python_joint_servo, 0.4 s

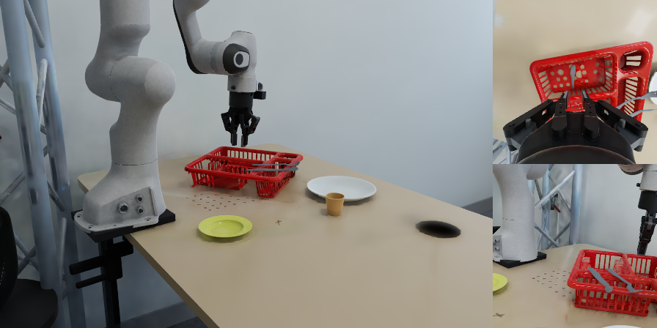R joints 16 1 1 -147 0 144 -50, 407 127 116, -8 -2 -100, 37 -93 -1, 28. Camera -446 -1062 480, 57 77 -29, 80 -60 0
arm.servo_j([0.278, 0.019, 0.023, -2.574, 0.001, 2.516, -0.866])
arm.gripper.move(0.028)

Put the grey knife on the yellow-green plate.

arm.servo_j([0.292, -0.037, 0.035, -2.627, 0.002, 2.588, -0.928])
